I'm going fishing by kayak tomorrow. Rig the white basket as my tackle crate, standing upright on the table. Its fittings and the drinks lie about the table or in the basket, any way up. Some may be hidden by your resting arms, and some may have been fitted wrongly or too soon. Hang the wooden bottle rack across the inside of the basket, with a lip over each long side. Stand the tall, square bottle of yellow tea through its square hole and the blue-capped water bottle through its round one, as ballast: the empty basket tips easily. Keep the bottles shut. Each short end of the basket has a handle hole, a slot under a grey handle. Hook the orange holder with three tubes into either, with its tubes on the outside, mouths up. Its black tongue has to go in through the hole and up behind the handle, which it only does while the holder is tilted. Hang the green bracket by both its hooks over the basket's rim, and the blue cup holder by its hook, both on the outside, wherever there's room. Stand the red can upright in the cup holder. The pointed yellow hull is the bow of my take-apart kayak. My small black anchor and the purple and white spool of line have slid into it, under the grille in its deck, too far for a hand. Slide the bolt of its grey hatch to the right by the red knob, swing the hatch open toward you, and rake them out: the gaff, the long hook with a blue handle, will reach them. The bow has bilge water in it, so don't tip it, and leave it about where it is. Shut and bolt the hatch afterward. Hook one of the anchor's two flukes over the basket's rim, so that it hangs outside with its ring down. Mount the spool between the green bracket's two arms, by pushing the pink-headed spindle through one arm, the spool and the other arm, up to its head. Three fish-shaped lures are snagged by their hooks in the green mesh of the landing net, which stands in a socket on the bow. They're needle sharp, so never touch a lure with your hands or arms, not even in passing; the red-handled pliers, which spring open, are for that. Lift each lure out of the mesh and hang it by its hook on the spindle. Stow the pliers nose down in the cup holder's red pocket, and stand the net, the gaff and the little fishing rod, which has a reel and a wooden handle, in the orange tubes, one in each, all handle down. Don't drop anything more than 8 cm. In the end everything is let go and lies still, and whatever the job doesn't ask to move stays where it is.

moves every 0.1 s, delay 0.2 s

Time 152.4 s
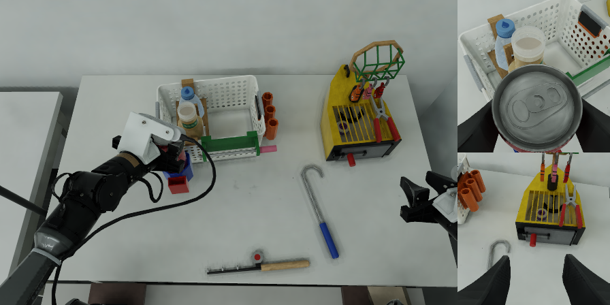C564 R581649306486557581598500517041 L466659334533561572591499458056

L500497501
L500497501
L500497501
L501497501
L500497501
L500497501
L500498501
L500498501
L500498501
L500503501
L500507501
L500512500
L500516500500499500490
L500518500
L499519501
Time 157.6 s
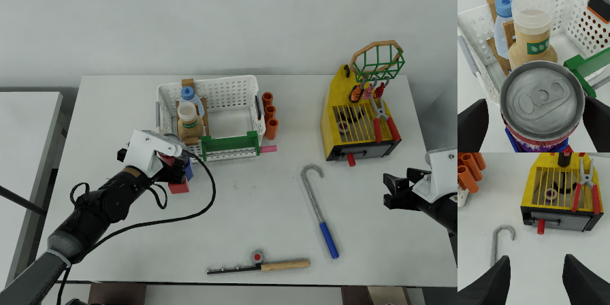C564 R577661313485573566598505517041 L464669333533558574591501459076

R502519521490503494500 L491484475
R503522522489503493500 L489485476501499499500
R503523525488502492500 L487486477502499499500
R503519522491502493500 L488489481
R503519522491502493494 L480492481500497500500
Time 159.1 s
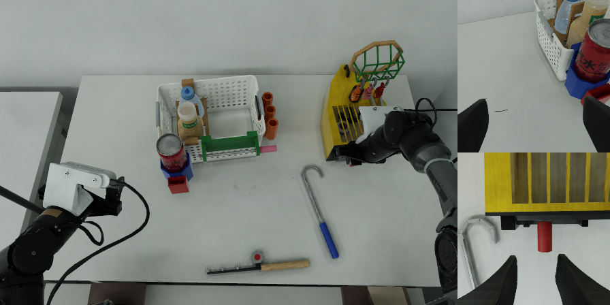C564 R572693337494598517600505506029 L434656312515560579597505478076

R509487496502497494500 L499489494500503495500
R510487496502497494500 L503490496500504495500
R510487496502498495500 L506492498500505494500
R510487496502498495500 L507493500500505493500
R508488497502498496500 L507494502500505492500
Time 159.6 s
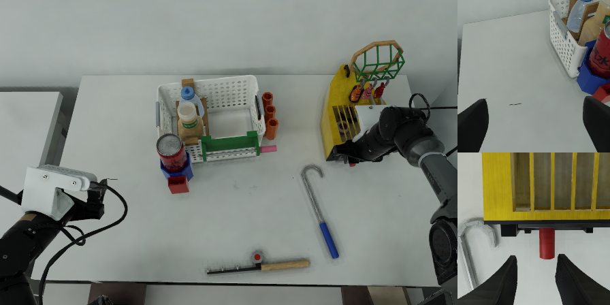C564 R572694337495599515600504506029 L428653310512559580598506480076

R505491498502499497500 L507493503500505492500
R503495499 L508493504500505491500
R501498499 L510495504500505491500
L512497503500505491500
L514498502499505491500
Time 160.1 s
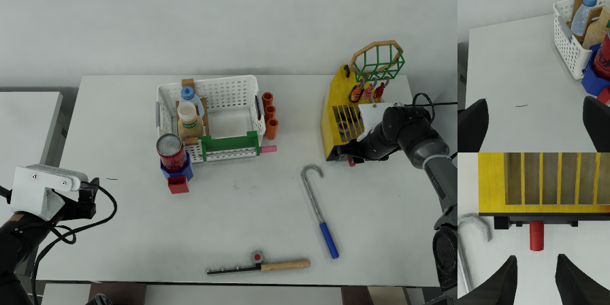C564 R574690337499598518600500508029 L425650310512558581598507481076

L514499502499506491500
L515499503499505491500
L514499503500505492500
L512498502500504493500
L510498501500503495500
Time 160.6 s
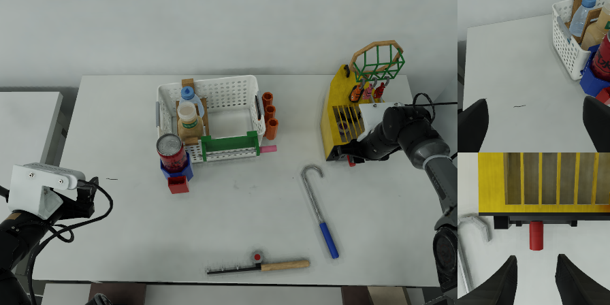C564 R574690337499598518600500508029 L426650310514558580598505480076

L506499500500502497500
L503500500
hold
hold
hold
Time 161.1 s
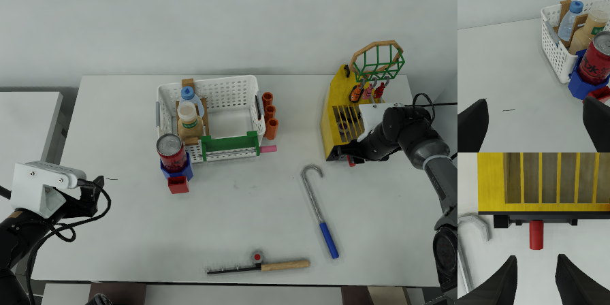C564 R574691337499598517600500508029 L429649310519557580597500477076

R500511503
R500519505
R500521506
R500521507
R499519506
R499517506
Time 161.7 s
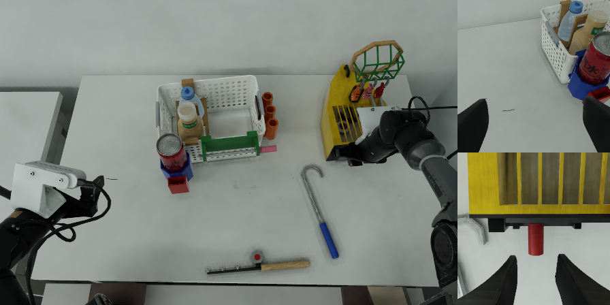C564 R574695337499599517600500508029 L429649310519557580597500477076

R499515506
R499512505
R499511505
R499511504
R499511504
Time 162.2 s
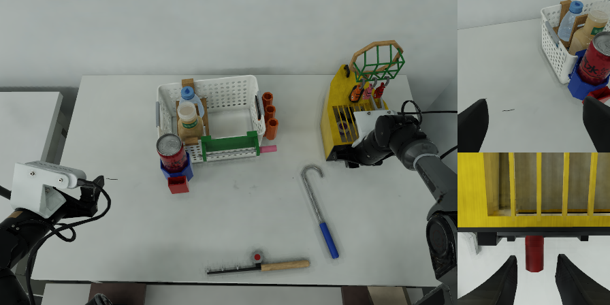C564 R574700338499599517600500507029 L429649310519557580597500477076

R499511504
R499508504
R499505503
R499503503
R499503503
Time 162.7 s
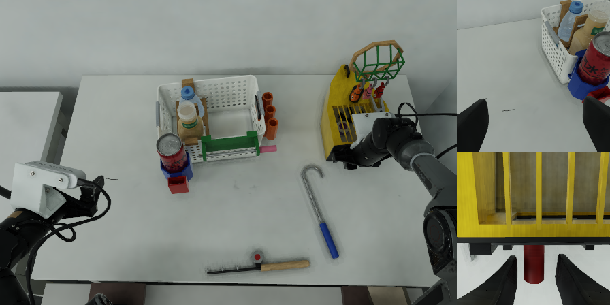C564 R574703339499599517600500507029 L429649310519557580597500477076

R499503503
R499503503
R499502502
hold
hold
hold
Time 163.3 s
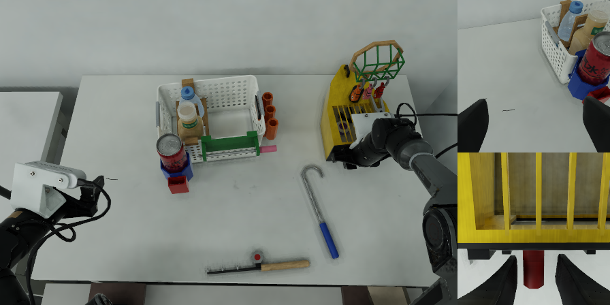C564 R574704339499598517600499507029 L429650310519557580597500477076

hold
R500500500500499500470
R500500500500500500470
R500500500500500500485
R500500500500500500486
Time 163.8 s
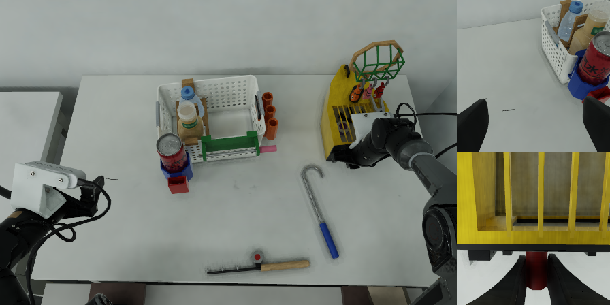C564 R574704339499598517600499508014 L429650310519557580597500477076

R500500500500500500486
R501502500
R502504499
R506504500
R508503500
R508503501
R510503501
R511503501
R512503501
R511503501
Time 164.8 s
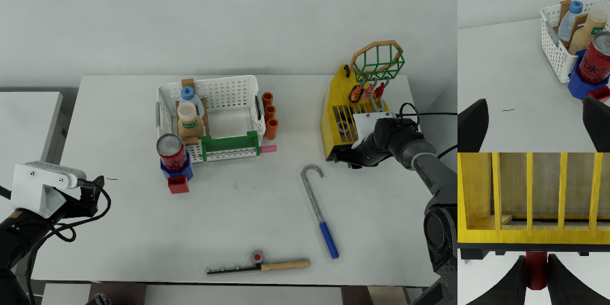C564 R576704339499598517600499509014 L429650310519557580597500477076

R509503501
R506503501
R505503501
R504503501
R504503501
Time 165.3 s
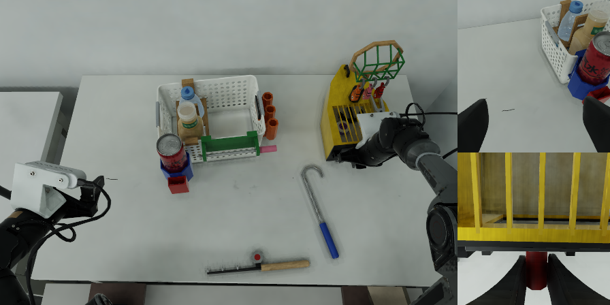C564 R578704339499598518600499510014 L429650310519557580597500477076

R505503501
R504503501
R503503501
R503503501
R503503501
R503503501
R503503501
R503503501
R502503501
R503503501
R503503501
R502503501
R502501500500500500507
R502499499500499500500
R504500496499494499500
R505500492498490499500
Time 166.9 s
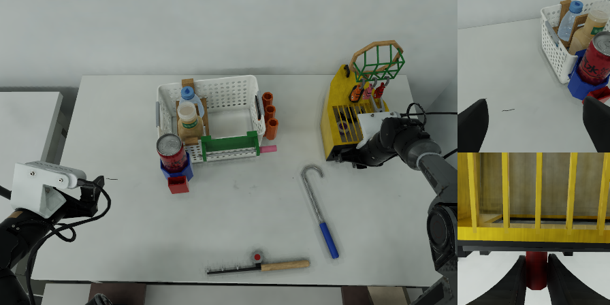C564 R578704339498598518600500510015 L429650310519557580597500477076

R507500489496484498500
R509500486496480497500
R511500484495478497500
R511500484495477497500
R512500485495477496500
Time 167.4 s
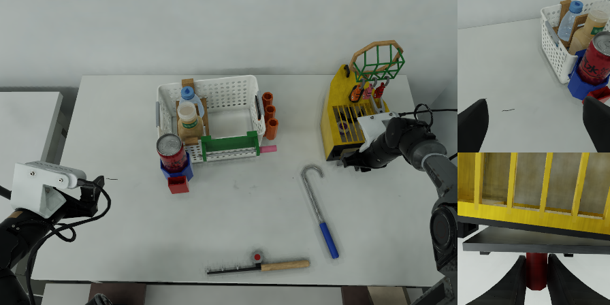C564 R579704337496599515597501523015 L429650310519557580597500477076

R513500485495477496500
R513500486495477496500
R514500486495477496500
R514500487496477495500
R515500488496477495500
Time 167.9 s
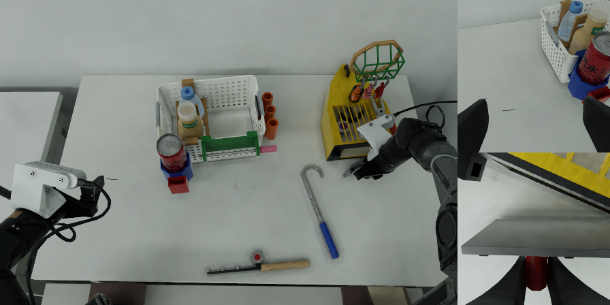C564 R584704332495600508586501551015 L429650310519557580597500477076

R516500489496477495500
R516500490496477495500
R517500491496477495500
R517500492496477494500
R517499493496477494500
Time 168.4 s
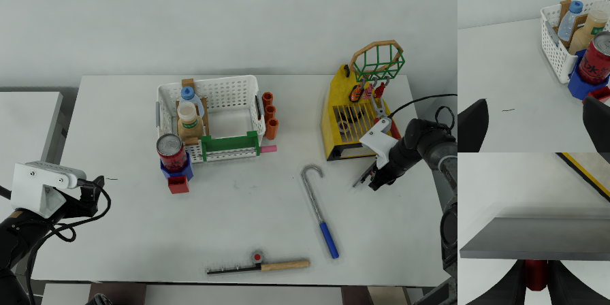C564 R589704329497600503570500571015 L429650310519557580597500477076

R516499494496478494500
R516499496496478494500
R517499496496478494500
R517499497496478494500
R517499498497478494500
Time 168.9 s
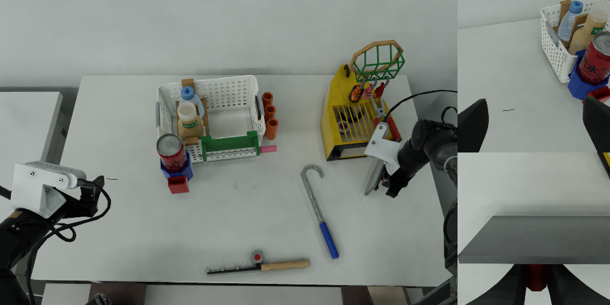C564 R595704327503600500548498588015 L429650310519557580597500477076

R517499500497478494500
R517499500497478494500
R516499502498478494500
R516499503498478494500
R511499502498484495500
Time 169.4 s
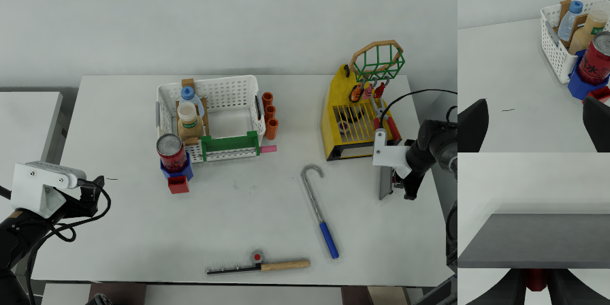C564 R601704326508600500522498598015 L429650310519557580597500477076

R510499502498485495500
R509499503499486496500
R509499503499486496500
R506499502499490497500
R506499502499490496500
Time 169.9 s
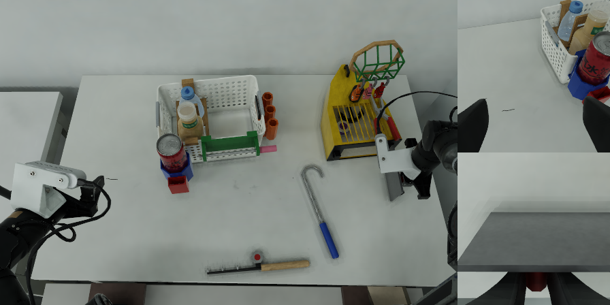C564 R606704327513599502502498600015 L429650310519557580597500477076

R507499503499489496500
R508499504499487496500
R506498503499489496500
R504499502498493497514
R502499500498496498512
